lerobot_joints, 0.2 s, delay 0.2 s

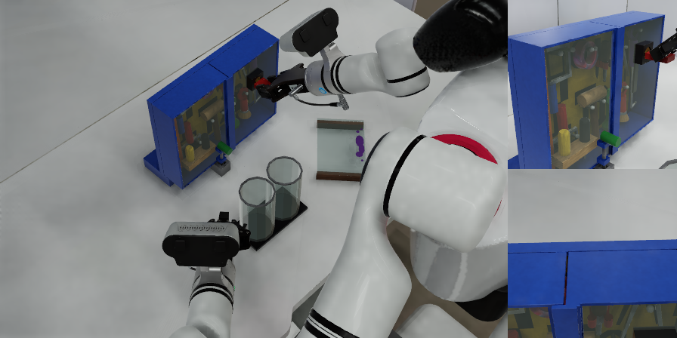R joints 51 117 -141 -96 -6 91 83, 436 -24 190, 76 4 -64, 4 -100 -1, 23. L joints 11 -78 127 81 18 37 -50, 302 210 152, 62 -66 -42, -73 -69 0, 0. Camera -146 582 1050, 43 -42 -80, -70 -72 0
{"right_j1.pos": 51.4, "right_j2.pos": 117.4, "right_j3.pos": -140.8, "right_j4.pos": -95.9, "right_j5.pos": -5.6, "right_j6.pos": 90.6, "right_j7.pos": 82.8, "right_grip.pos": 37, "left_j1.pos": 10.7, "left_j2.pos": -77.7, "left_j3.pos": 127.5, "left_j4.pos": 81.5, "left_j5.pos": 18.2, "left_j6.pos": 37.5, "left_j7.pos": -49.9, "left_grip.pos": 0}

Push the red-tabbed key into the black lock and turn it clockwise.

{"right_j1.pos": 50.6, "right_j2.pos": 115.2, "right_j3.pos": -141.3, "right_j4.pos": -97.5, "right_j5.pos": -4.7, "right_j6.pos": 88.4, "right_j7.pos": 84.6, "right_grip.pos": 0, "left_j1.pos": 10.7, "left_j2.pos": -77.7, "left_j3.pos": 127.5, "left_j4.pos": 81.5, "left_j5.pos": 18.2, "left_j6.pos": 37.5, "left_j7.pos": -49.9, "left_grip.pos": 0}
